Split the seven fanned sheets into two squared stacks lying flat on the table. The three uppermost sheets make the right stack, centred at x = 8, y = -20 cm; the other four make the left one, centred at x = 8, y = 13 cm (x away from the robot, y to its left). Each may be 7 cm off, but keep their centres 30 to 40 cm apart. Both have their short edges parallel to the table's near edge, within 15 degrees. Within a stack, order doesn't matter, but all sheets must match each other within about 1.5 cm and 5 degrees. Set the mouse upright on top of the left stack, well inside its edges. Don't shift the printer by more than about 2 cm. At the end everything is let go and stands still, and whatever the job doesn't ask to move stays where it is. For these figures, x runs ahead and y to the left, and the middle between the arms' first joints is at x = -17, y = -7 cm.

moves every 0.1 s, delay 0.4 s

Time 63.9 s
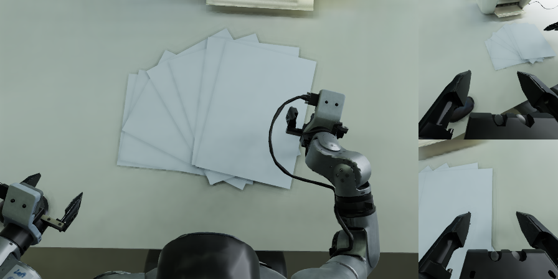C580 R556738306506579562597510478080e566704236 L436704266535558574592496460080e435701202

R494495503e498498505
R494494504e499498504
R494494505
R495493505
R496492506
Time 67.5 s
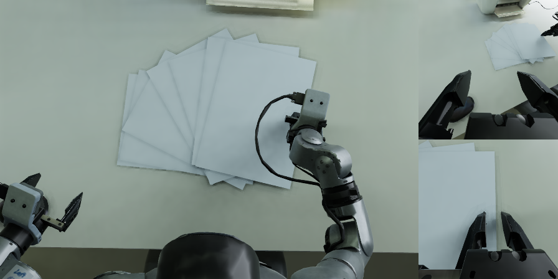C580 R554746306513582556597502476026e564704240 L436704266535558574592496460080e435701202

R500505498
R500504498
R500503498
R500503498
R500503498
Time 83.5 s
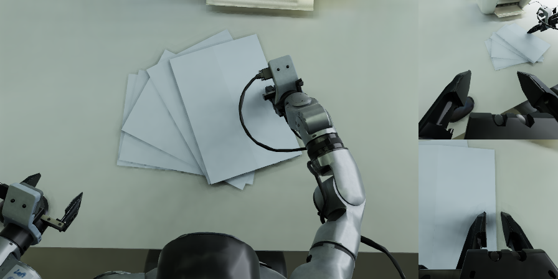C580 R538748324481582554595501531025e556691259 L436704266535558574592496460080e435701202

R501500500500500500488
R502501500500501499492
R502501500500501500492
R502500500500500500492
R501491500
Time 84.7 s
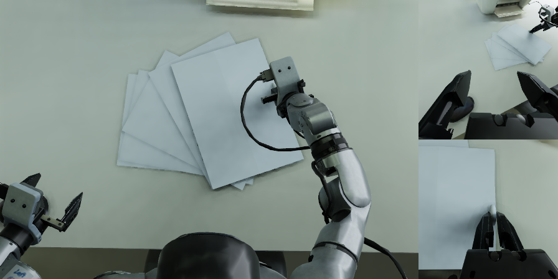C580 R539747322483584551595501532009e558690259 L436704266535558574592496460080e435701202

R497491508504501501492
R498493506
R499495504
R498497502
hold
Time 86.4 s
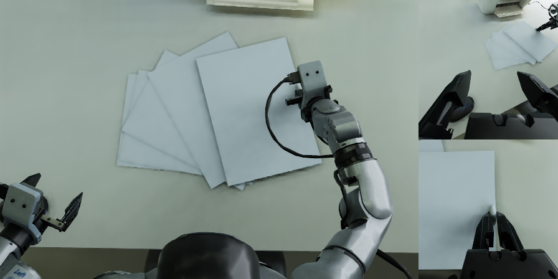C580 R555746319487582556598501522009e568688253 L436704266535558574592496460080e435701202

R527498478499505500492e512487483
R510501488e505495492
R506502494
R505503495
R506502496
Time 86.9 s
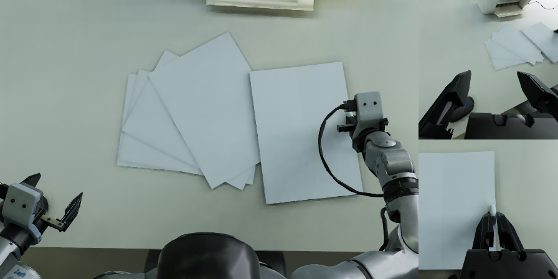C580 R580744304494582557600500510009e580681240 L436704266535558574592496460080e435701202

R506503496
R506503495
R505502497
R503501498
R502500499
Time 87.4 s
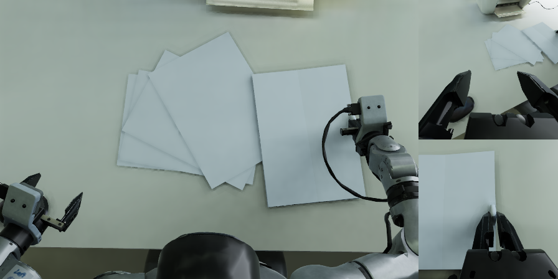C580 R580744303493582557600501510009e581680238 L436704266535558574592496460080e435701202

hold
hold
hold
R506502496500501501492e501499497
R522506485500504502492e504497491
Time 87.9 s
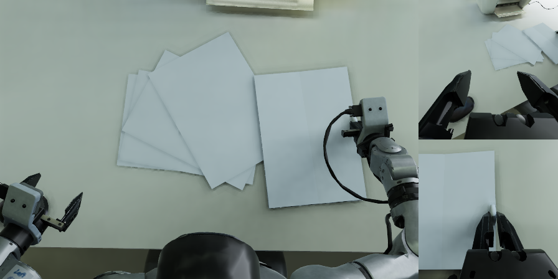C580 R581745302494583556600501509009e582680237 L436704266535558574592496460080e435701202

R541509471500506502492e507493485
R553508461500507500492e508491481
R551502462501505499492e507490483
R537499472501503499492e504493488
R521497486e502496494
R508501493
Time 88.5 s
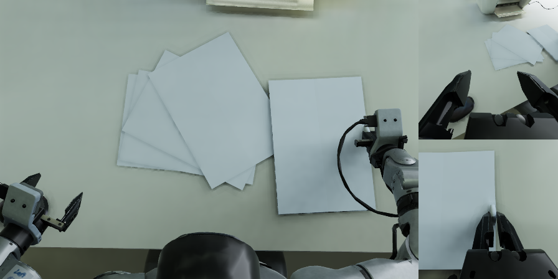C580 R591747295496583556600503503009e583679234 L436704266535558574592496460080e435701202

R503501496
R503501497
R503501497
R503501497
R503501498
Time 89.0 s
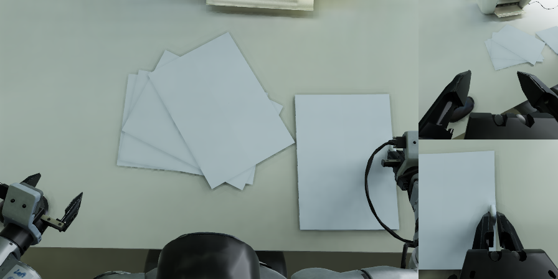C580 R602747286498582557600502500009e585676230 L436704266535558574592496460080e435701202

R502501498
R502501498
hold
hold
hold
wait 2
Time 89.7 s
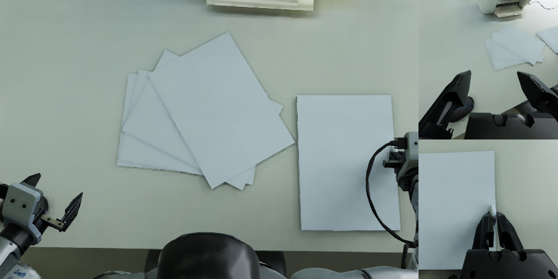C580 R602747285499582557600502499009e585676230 L436704266535558574592496460080e435701203

L500500501e500500501
L502501503501502499500e500502502
L504502506501504498500e500503505
L507504510502506497500e500505508
L509506514502508497500e500506511
L512507517503510496500e501508514
L516509520503512495500e501509517
L520510522504514495500e502509519
L525511524504516495500e502509521
L529512526504518496500e503509525
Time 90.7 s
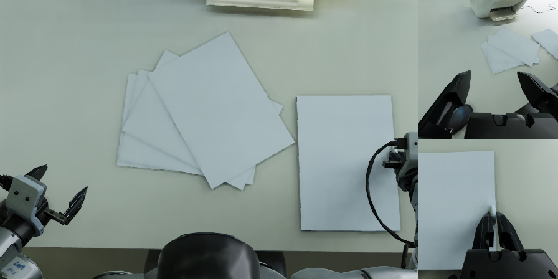C580 R602747285499582557600502499009e585676230 L438705270542554573588494453080e435703206

L533512528504520497500e503508528
L539513527505522498500e504507530
L544513526505524499500e505506530
L549513524506526501500e506504532
L552513522506528503500e507502534
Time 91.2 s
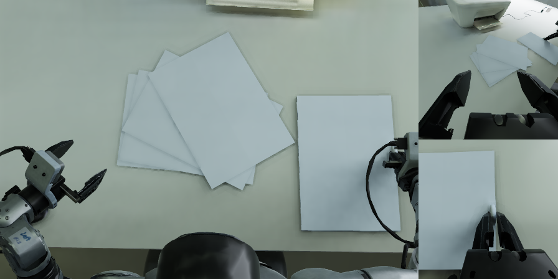C580 R602747285499582557600502499009e585676230 L448708281562545564575491435080e436707215

L555513518507529504500e508500535
L557513514507530506500e509498535
L558515508507531508500e510496534
L556516503508531510500e511493534
L552517499509532512500e511491533
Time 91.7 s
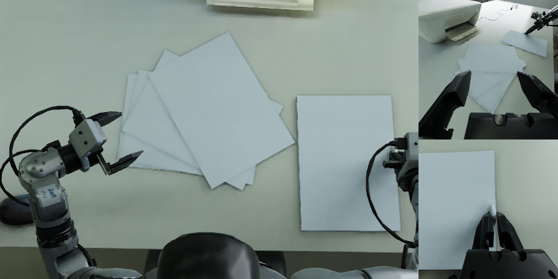C580 R602747285499582557600502499009e585676230 L468714292581541542547497412080e439709229

L548519496509532514500e512488533
L542520493510532516500e513486532
L535522491510531517500e513485530
L526521491511530518500e513483528
L517521492511529519500e512481526
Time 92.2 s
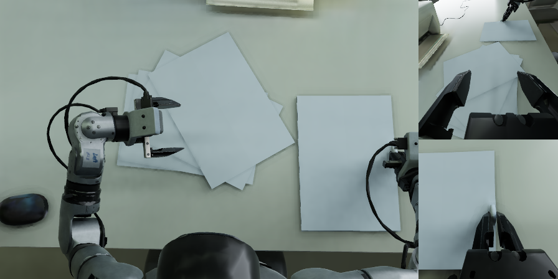C580 R602747285499582557600502499009e585676230 L491721295586550509504511401080e444706244

L509521493511528519500e512481524
L502520496510527520500e512480522
L495516500511525519500e512480520
L489515502510523519500e511480517
L485511504509520519500e510481515
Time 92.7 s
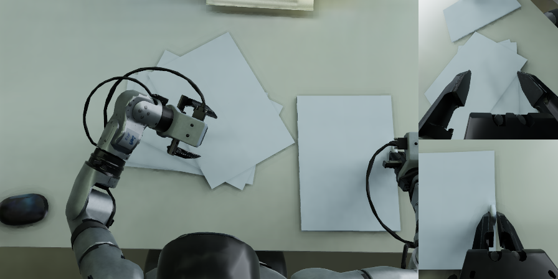C580 R602747285499582557600502499009e585676230 L502731291567572482457519412080e449700256

L483506508509518518500e510481514
L483502509508516516500e509482512
L483500510507514514500e508484510
L484498510506511512500e507486508
L487496510505509510500e506487507
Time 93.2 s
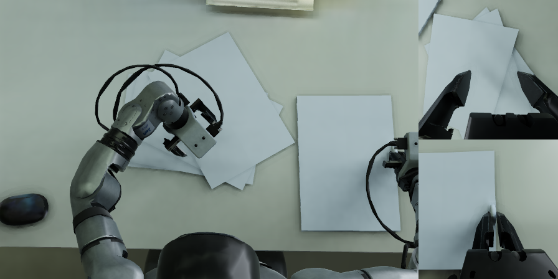C580 R602747285499582557600502499009e585676230 L497739291535590476425511434080e454692264

L491494509504507507500e505489505
L495494507503504504500e504492504
L500493506503502501500e502495502
L503492506503502500500
L504492507503501499500
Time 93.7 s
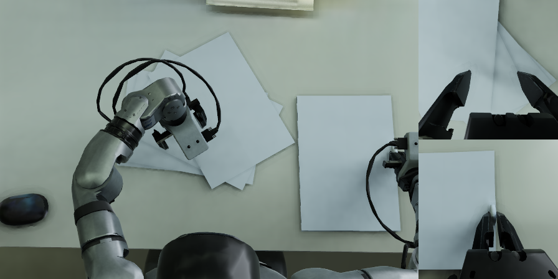C580 R602747285499582557600502499009e585676230 L489742294512597478414499449080e456687267

L505492507503501499500
L506491507503501498500
L505493505
L503496502
L502498501
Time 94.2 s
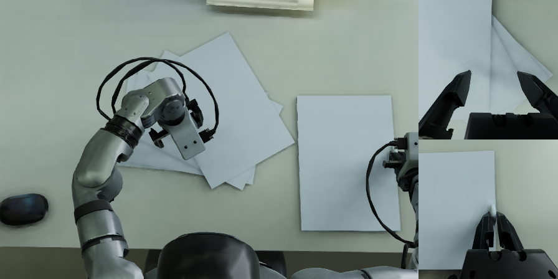C580 R602747285499582557600502499009e585676230 L487742294508597479413497451080e457686267

L502498501
hold
hold
hold
hold
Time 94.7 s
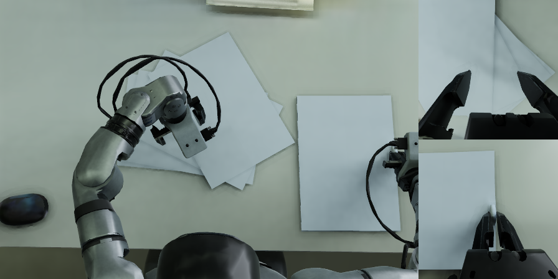C580 R602747285499582557600502499009e585676230 L488740295509598481412499452080e457685268

L500502500499500500460
L500503500500500500460
L499504500500500500460
L499505500500500501478
L498506500500500501490
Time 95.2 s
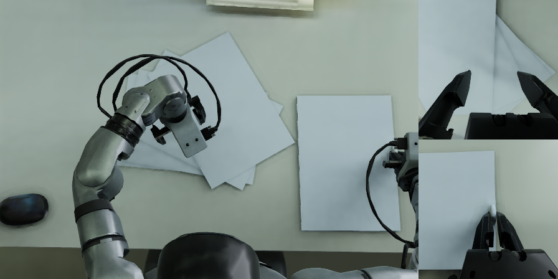C580 R602747285499582557600502499009e585676230 L488740296509598481412499452073e457685268

L497507499
L496507499e502496502
L496508499e503496502
L496508498
L498508498
